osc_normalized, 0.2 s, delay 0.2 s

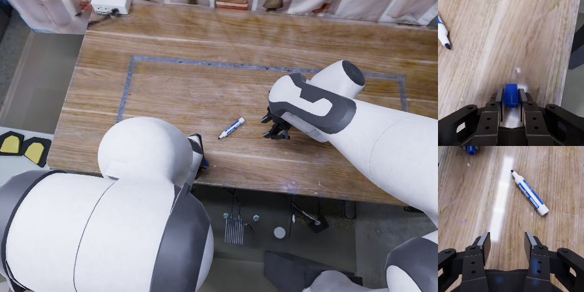R 478 -14 117, -7 41 -91, 99 16 0, 40. L 363 186 24, 11 -42 -90, -97 -25 0, 17. Camera 148 108 934, 30 3 -95, 9 -100 0

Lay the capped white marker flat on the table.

[0.063, 0.102, -0.082, -0.002, -0.002, 0.184, 0.06, 0.035, -0.013, 0.134, 0.000, -0.007, 0.115, 0.99]
